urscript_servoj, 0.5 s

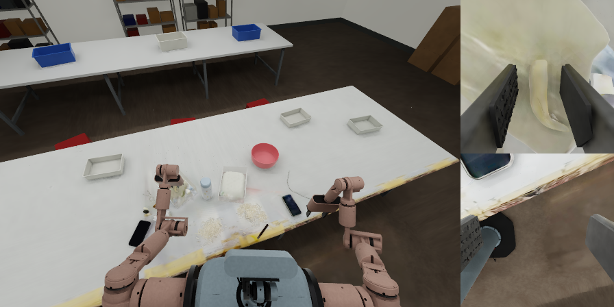R joints -53 64 90 -102 31 139 9, 424 -424 134, -1 0 -100, -2 -100 0, 82. L joints -133 -97 88 -73 8 98 -1, 622 436 76, 30 1 -95, 1 -100 0, 33. Camera -49 70 1206, 65 1 -76, 3 -100 2
servoj([-0.9203, 1.1211, 1.5668, -1.7882, 0.5423, 2.4194, 0.1654]) # right
rq_move(1) # right
servoj([-2.3142, -1.6952, 1.5362, -1.2788, 0.1340, 1.7183, -0.0092]) # left
rq_move(152) # left

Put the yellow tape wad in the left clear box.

servoj([-0.9264, 1.1208, 1.5673, -1.7918, 0.5423, 2.4170, 0.1667]) # right
servoj([-2.3317, -1.6827, 1.5585, -1.2983, 0.1117, 1.7694, -0.0279]) # left
rq_move(75) # left
